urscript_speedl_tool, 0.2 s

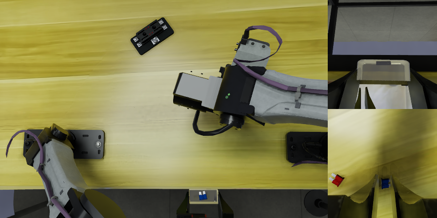R 87 663 98, 16 93 34, 95 -5 -32, 16. L 23 711 -122, -1 89 45, -100 -1 0, 66. Camera 697, -10 99 13, 100 10 0

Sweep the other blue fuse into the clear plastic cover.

speedl(in_tool([-0.014, 0.018, 0.031, -0.01, -0.02, -0.02]), a=5) # right
rq_move(210) # right
speedl(in_tool([0.000, 0.000, 0.000, 0.00, 0.00, 0.00]), a=5) # left
rq_move(179) # left
